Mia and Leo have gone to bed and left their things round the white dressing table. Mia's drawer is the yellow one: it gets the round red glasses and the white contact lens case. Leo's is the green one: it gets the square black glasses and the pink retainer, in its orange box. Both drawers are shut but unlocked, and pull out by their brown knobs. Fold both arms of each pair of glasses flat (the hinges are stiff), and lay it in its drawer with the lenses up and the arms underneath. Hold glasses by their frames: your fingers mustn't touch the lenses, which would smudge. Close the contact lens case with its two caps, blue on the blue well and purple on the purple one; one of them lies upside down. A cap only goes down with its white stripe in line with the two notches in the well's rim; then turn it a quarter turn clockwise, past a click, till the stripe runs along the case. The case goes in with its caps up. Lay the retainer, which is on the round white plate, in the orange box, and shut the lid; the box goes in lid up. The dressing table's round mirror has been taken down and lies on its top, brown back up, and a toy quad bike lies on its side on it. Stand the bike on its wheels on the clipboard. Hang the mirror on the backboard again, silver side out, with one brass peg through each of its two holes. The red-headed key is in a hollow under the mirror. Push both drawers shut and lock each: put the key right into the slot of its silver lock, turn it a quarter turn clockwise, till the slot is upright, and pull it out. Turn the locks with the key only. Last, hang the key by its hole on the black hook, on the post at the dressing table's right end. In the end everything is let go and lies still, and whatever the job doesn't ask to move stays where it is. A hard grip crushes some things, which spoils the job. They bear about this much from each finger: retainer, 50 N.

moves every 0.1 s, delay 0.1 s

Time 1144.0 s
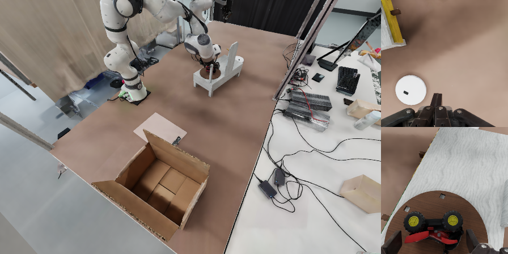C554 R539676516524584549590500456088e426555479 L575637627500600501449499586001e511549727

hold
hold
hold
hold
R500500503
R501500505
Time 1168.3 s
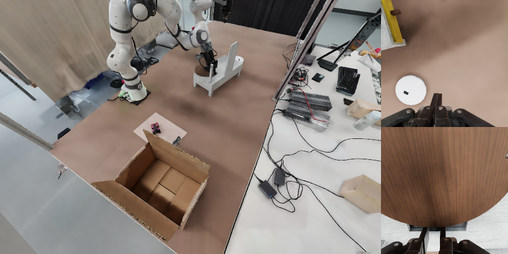C554 R545684507534587465571501570020e436560485 L575637627500600501449499586001e511549727

R502497502
R503497501
R504498499
R504499499
R504500498
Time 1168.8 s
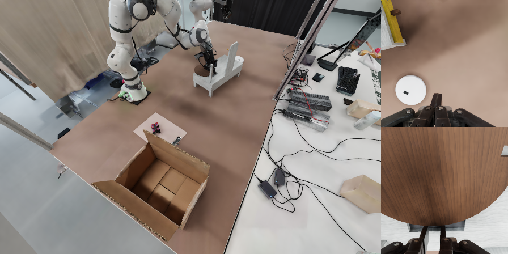C554 R545683508534587464572501569020e436560486 L575637627500600501449499586001e511549727

R503500499
R502501499
R502501499
R501502500
R501502500
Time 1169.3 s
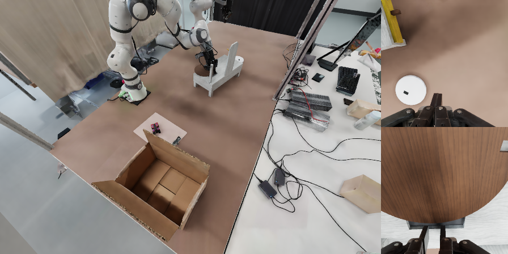C554 R545683508534587463572501569020e436560485 L575637627500600501449499586001e511549727

R501502501
R501502501
R501502501
R501502501
R501502501
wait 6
R501488499
R502477498
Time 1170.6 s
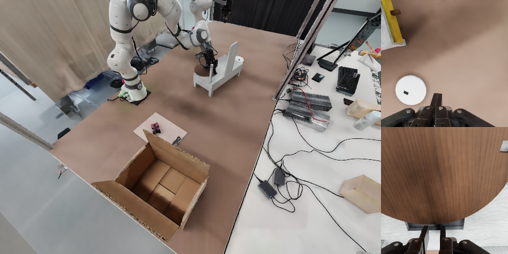C554 R546683508534587464572501569020e436560486 L575637627500600501449499586001e511549727

R499471500495497501516
R493467500491495502516
R486469504486493503514
R482472508482491504500
R475472514474486506500
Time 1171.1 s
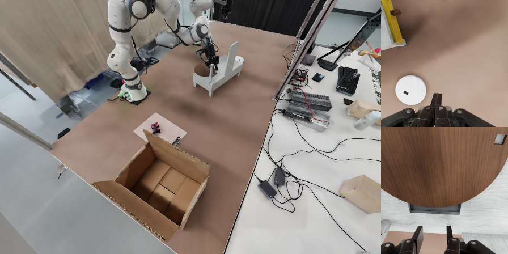C554 R546676509534584458568508573036e434559488 L575637627500600501449499586001e511549727

R472470518466481507500
R465472525460478508500
R461474530458476508500
R457482535457476508500
R454489537456475509500
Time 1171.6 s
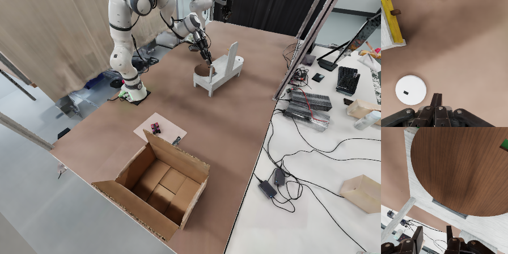C554 R534666518539563434546549574036e432559497 L575637627500600501449499586001e511549727

R453496537456475509500
R453500538456475509500
R455504537456475509500
R457507536456475509500
R464513532458477509500
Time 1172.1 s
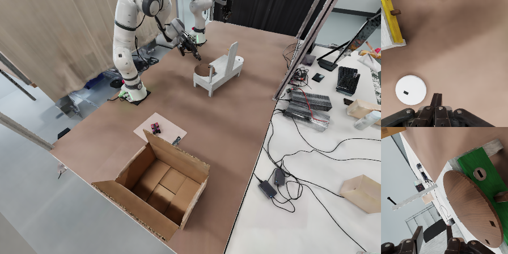C554 R516665535557528423517588544036e435565511 L575637627500600501449499586001e511549727

R469518528461478508500
R479518520468482506500
R486515513475485505500
R495507506484491503500
R500500501491495501500
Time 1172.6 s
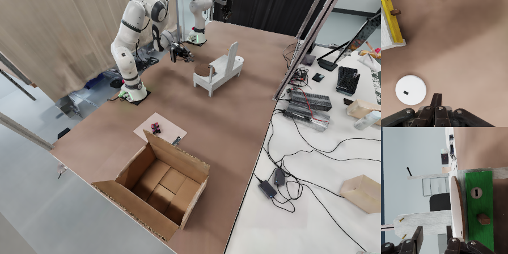C554 R504673545573504432501600506036e439575524 L575637627500600501449499586001e511549727

R503495499495497500500
R503493499497498500500
R502493499498498499500
R502494500
R501495499
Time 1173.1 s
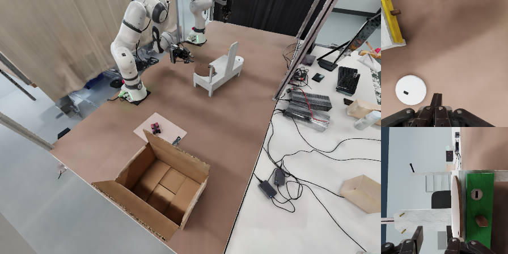C554 R505673545574501433500600501036e439577525 L575637627500600501449499586001e511549727

R501496499e495495499
R500497498
R500497498
R500497500
R500498500
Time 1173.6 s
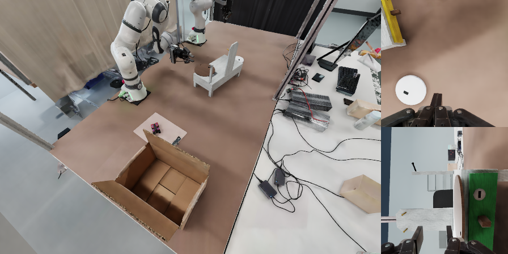C554 R505672545575499434500600499036e439577525 L575637627500600501449499586001e511549727

hold
hold
R500503501
R500503500
R500502500
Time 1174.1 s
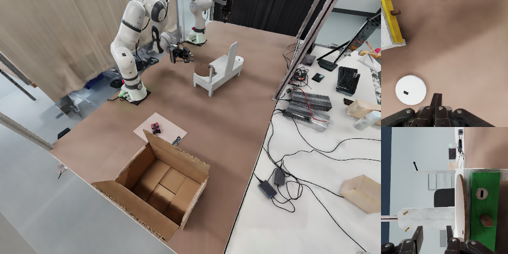C554 R505671545575499434501600499036e438576525 L575637627500600501449499586001e511549727

hold
hold
hold
R503516496
R508531493
R510538490
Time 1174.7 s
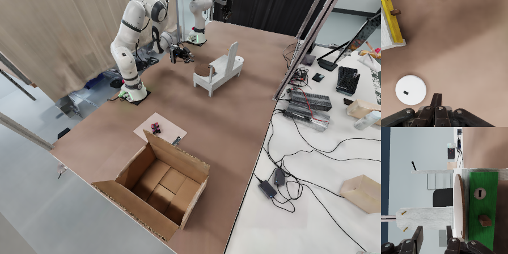C554 R505673545575500434500600500036e439576525 L575637627500600501449499586001e511549727

R512540491
R514533491
R516525492
R518517491
R520512490
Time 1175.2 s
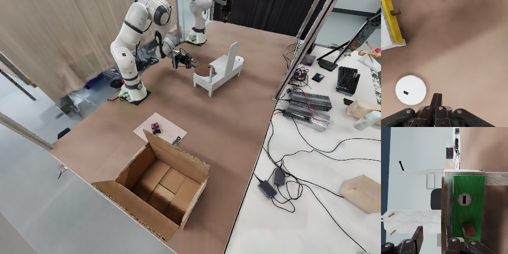C554 R509682539576499435499600498036e442581526 L575637627500600501449499586001e511549727

R520510489
R520509488
R515508492
R509507497
R505507501
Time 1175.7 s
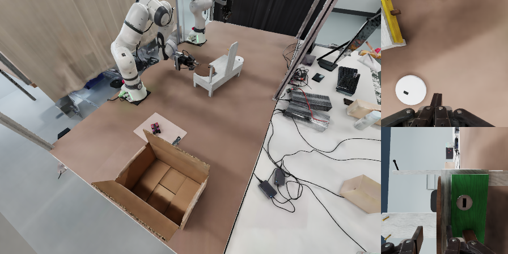C554 R515683535575499434499600498036e444581524 L575637627500600501449499586001e511549727

R503506503
R503506503
R503506503
R502506502502500500464
R502507501501500500464
R501506500501501500466
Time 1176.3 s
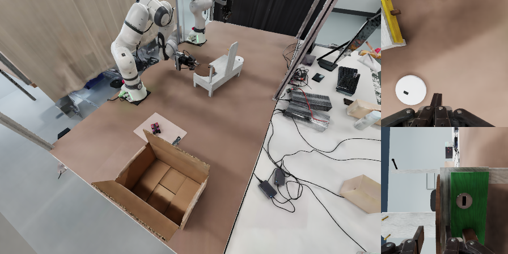C554 R516683535576500435500600499029e445581524 L575637627500600501449499586001e511549727

R500505500501501500477
R499502500500501500487
R499500501500500500494
R499500500500500500494
R499500500500500500494
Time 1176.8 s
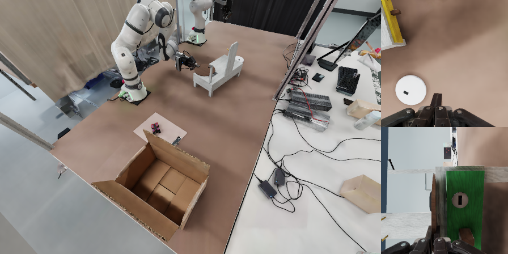C554 R516684535575500434500600500006e446582523 L575637627500600501449499586001e511549727

hold
hold
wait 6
R499494500 L491501480497504509536
R499489501 L481501460494509518536
R497485502 L471502436491514529532
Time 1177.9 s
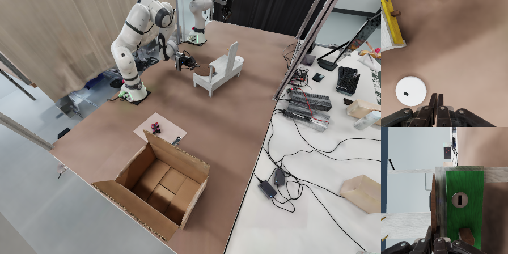C554 R516684535575500434500600500006e446582523 L573637626497600499451499587009e513549725

R496482503 L467503420490517536523
R489475508 L467505410490519539513
R483468513 L468506405490520540500
R479459518506500499494 L469507403490521540500
R477453522513499498494 L470506403490521540500
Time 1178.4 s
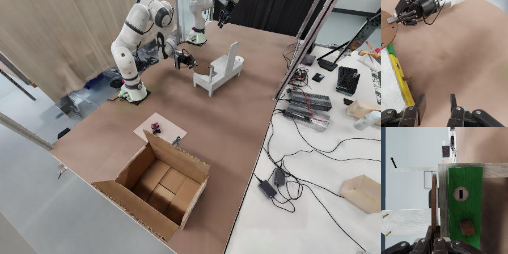C554 R513683540576502435499600503006e444581523 L558637601454589491470495595036e529548707

R480450520522498496494 L473505408490520537500
R483452515529497496494 L476505413490518535500
R488455508534496496494 L481504427492515528500
R490458503536495496494 L485503440493512523500
R491459500536495495494 L493500459495508515500
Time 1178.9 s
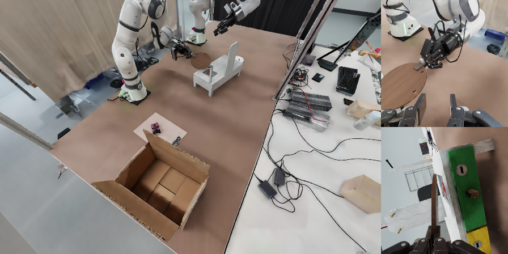C554 R508671552579519441503594534006e434568517 L546638574420560497493497600036e548558678

R489460500536495494494 L499497474496505509500
R488460500536495494494 L502495485497502505500
R487461501536495494494 L502494491498501503500
R487460501536495494494 L501495494498501502500
R486459502536496493494 L500498494
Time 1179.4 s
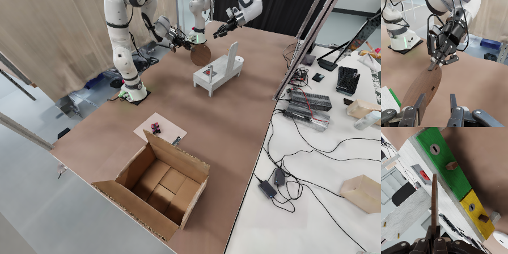C554 R507662559584539461503567574006e416554505 L545638567416554500499499600036e554565669

R486459502536496493494 L500500495
R486459502537496493494 L500502496
R488460502536496494494 L500503497
R490460502536496493494 L500502499
R492464500531497494494
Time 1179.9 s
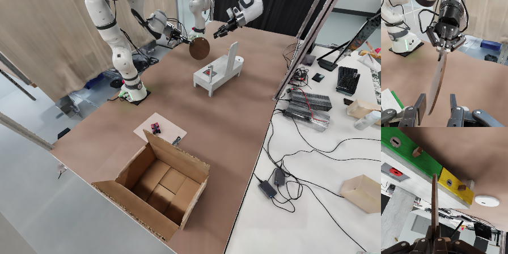C554 R504652565588546486501527596006e394548498 L545638566415552500500500600036e555566668

R492469499526497495494
R494476497517499496494 L500498501
R495482495510499497494
R496486495506500498494
R497487495504499498494
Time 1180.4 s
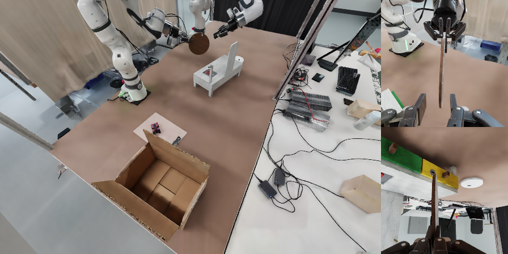C554 R503646567590544499500504600006e384548495 L545638566414552500500500600036e555567668

R498488495503499498494
R498487495503499498494
R498488495
R497490496
R497494498
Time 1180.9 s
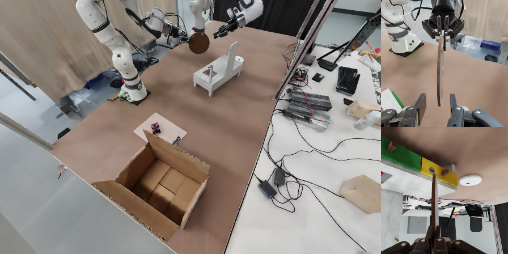C554 R503644566590543501499500600006e382548494 L545638566414552500500500600036e555567668

R498498500
R499501501
R500502502
R501503502
R502502502
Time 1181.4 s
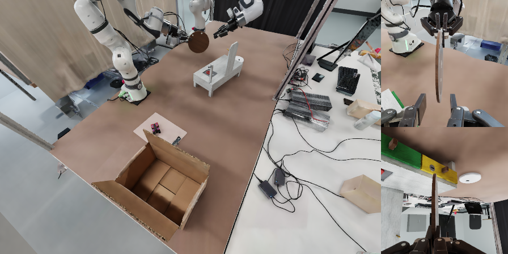C554 R502642565591542501499500600006e379548493 L545638566415552500500500600036e555567668

R502502501
R502502502
R501502502
R501502502
R501502502
R502501502
R502500502
R502498502
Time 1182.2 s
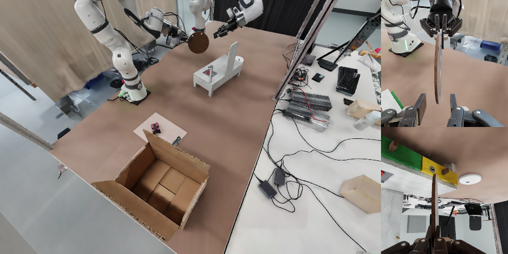C554 R502643565590543501499500600006e380548493 L545638566414552500500500600036e555566668

R502498501
R502498501
hold
hold
hold
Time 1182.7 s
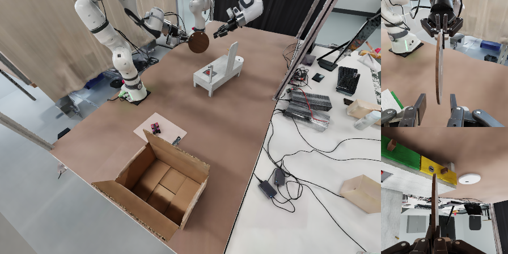C554 R502643566590543501499500600006e380548493 L545638566414552500500500600036e555566668

hold
hold
L489508497500499500500
L478515495501498501500
L472518494
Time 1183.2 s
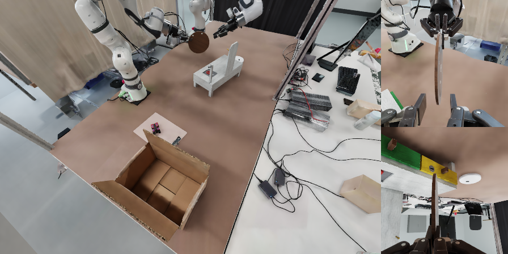C554 R502643565591542501499500600006e380548493 L544639566414552500500500600036e554566668

L470517493
L473513494
L476510494
L479508495
L480508496
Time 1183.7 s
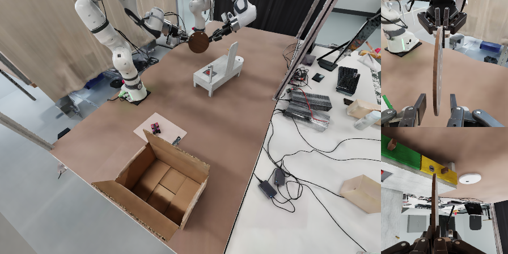C554 R502643566591542501499500600006e380548493 L535645566414551501499498600036e552566667

L486505496
L491502496
L495500495
L497499495
L497499495
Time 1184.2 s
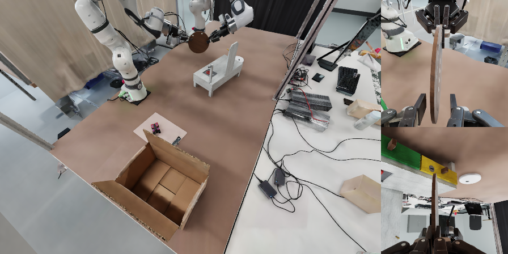C554 R502643566591542501499500600006e380548493 L532647566414551500499497600036e551565668

L497499496
L497500497498500500465
L498500498499501500465
L500500499499501500468
L501500500500500500479
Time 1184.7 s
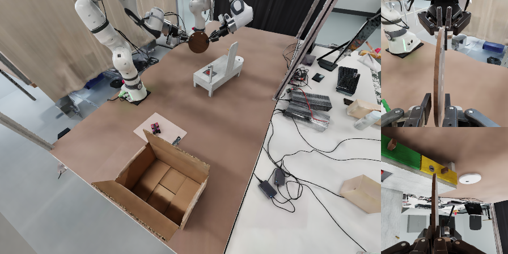C554 R502643566591542501499500600006e380548493 L531647565414551499498499600017e551564668

L502500500500500500488
L502501500500500500494
L502501500500500500494
L502500500500500500494
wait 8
R499500500500500500535
R499500500500500500534
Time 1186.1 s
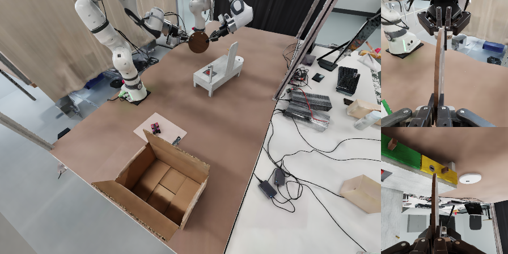C554 R502643565591542501499500600007e380548493 L531647565414551499498500600006e550564668

R499500500500500500533
R499500500500500500523 L497500500
R500500500500500500514 L494499499
L494499499
L495499499
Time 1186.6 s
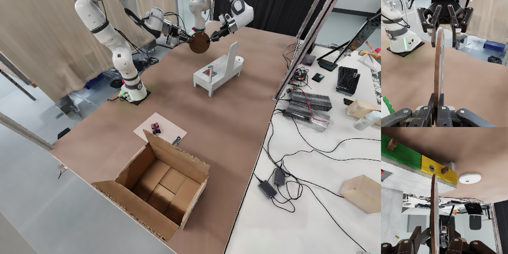C554 R502643566591542501499500600041e380548493 L532647565414552498498499600006e551564668

L497499500
hold
hold
hold
hold
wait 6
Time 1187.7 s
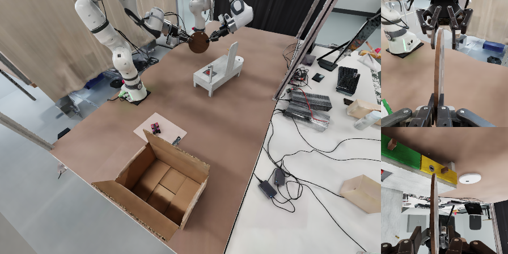C554 R502643566591542501499500600041e380548493 L531647565414551499498500600006e550564668

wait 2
R487494499
R474488499
R466484497
R462482493500501500500
R476483486500504498540
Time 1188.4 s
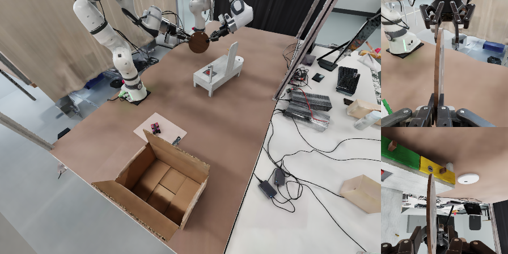C554 R497640567590543501499500600041e376548492 L531647565414551499498500600006e551564668

R491486480499507497540
R513491474498511496540 L516504490500493501495
R528497473498513497536 L532508479499485503495
R548500469498518496526 L547512468498478505495
R564500469499521495517 L555514462497473506495
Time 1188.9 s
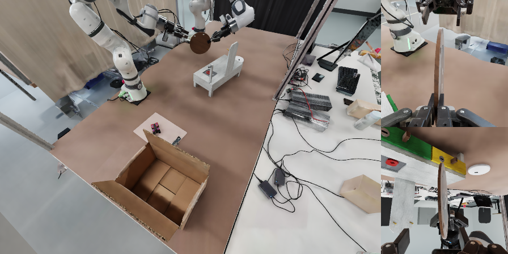C554 R498634560593537491509502600076e372549490 L535648563414550493492500600006e552565668

R577502470499523494508 L557516459497472507495
R584505473500523494500 L557516458497472507495
R587508474500524494500 L556515457497472507495
R588509474501524493500 L556515457498472506495
R583510477501523494500 L556514458498472506495
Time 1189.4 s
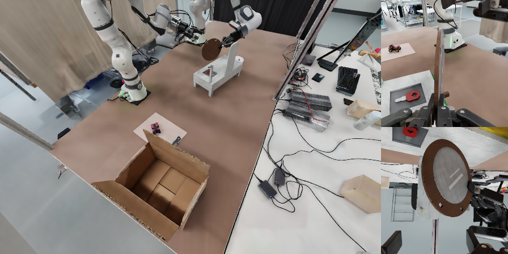C554 R523629544589525462539504592088e394548497 L557653549417542463460502592006e560570667

R578511479501521494500 L555514458498472506495
R565512483501517495500 L549512463498476505495
R553512486501514496500 L542511468499479505495
R535511493501509498500 L527507477500486503495
R520509498501505499500 L516503484500491502495
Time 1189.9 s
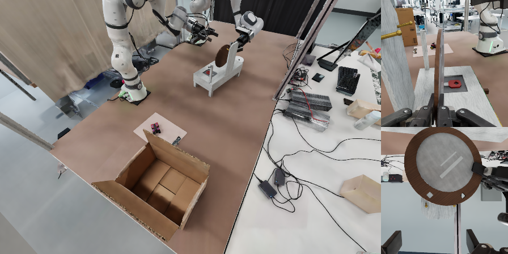C554 R547629535579518442559502581088e422554500 L574658537429535439436501577006e565575665

R510507502 L508501489500494501495
R505504502 L505499492501495501495
R503504501 L505500493501495501495
R502504501 L505500494501495501495
R502505501 L503501495501496500495
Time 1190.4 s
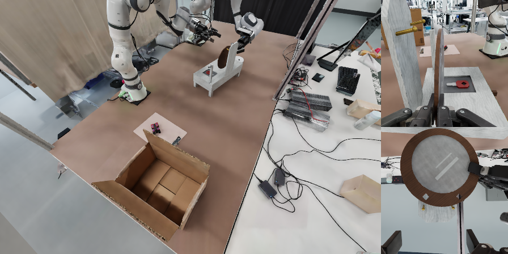C554 R550630535577518439561501579088e427557500 L577659535431534436432500574006e566576664

R503504500 L501501498
R502503500
hold
L498501502
L498501502
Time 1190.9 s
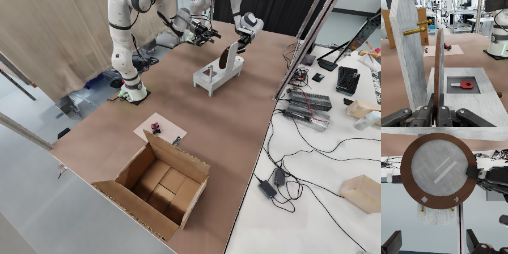C554 R551631535577518439562501579088e428558501 L578659534433534435430500572006e566576664

L498501502
L498500501
hold
hold
hold
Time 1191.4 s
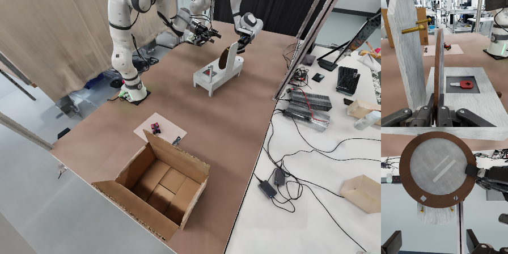C554 R551631535577518439562501579088e428558501 L577659534433535435430499572006e566576664

L501499502
L501499502
L502491499
L503483496500500501495
L504478494
L504476492
L503482493
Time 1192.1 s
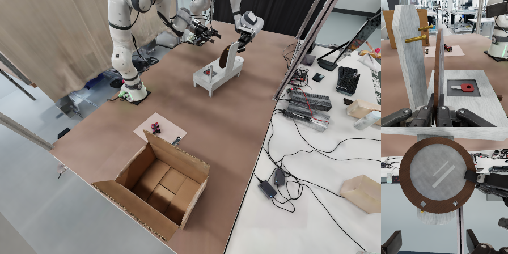C554 R551631535577518439562501579088e428558501 L578656533433534434430500571006e565575665

L502490495
L501496497
L500500498
hold
hold
hold
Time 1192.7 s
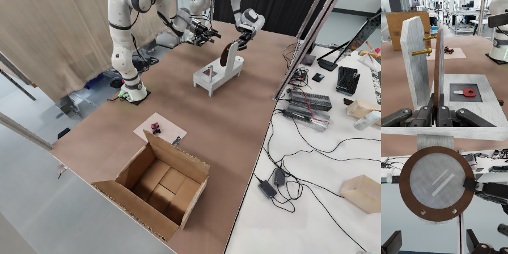C554 R551631535577518439562501579088e428558501 L578652532434534433429499570006e564574665

hold
L500502499
L501502499
L501502499
hold
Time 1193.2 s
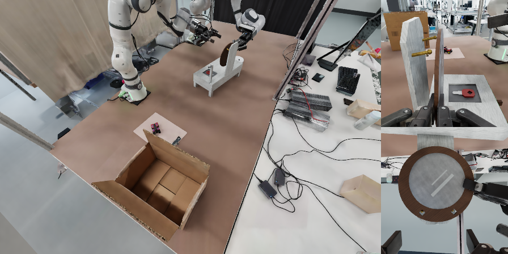C554 R551631535577518439562501579088e428558501 L578652531433534435430499572006e565574665

hold
hold
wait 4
L500500500500500501495
L501500500
hold
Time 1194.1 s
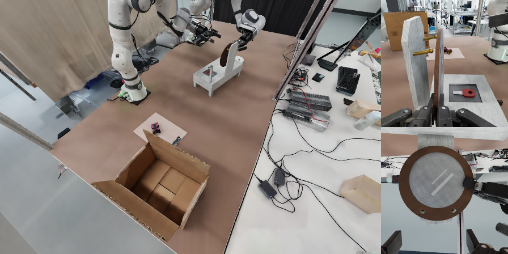C554 R550631535577518439562501579088e428557501 L578652531432534435430499572006e565575665

hold
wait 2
L501501497
L503500496
L504500495
L504500494
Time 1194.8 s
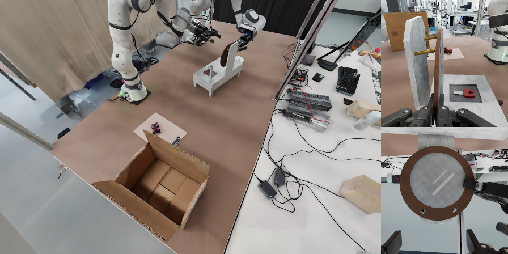C554 R550631535577517439562501579088e428557501 L579652531432534435430498572006e565576664

L505501494
L505501494
L506501493
L506501493
L507502493
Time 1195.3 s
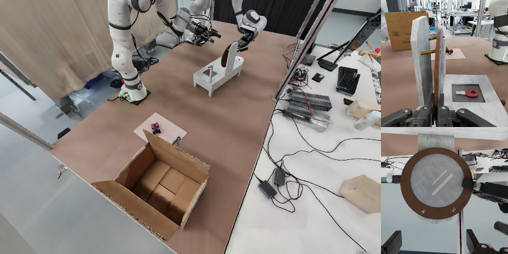C554 R550631535577517439562501579088e428557501 L581652529432534435430498572006e566577663

L507502492
L507503492
L506503492
L504502494
L503501496
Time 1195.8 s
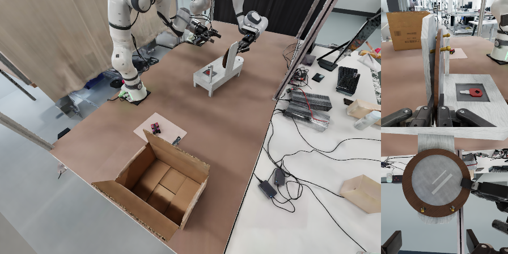C554 R550631535577517439562501579088e428557501 L583653527432534435430498572006e568580662

L501501497
hold
hold
hold
hold
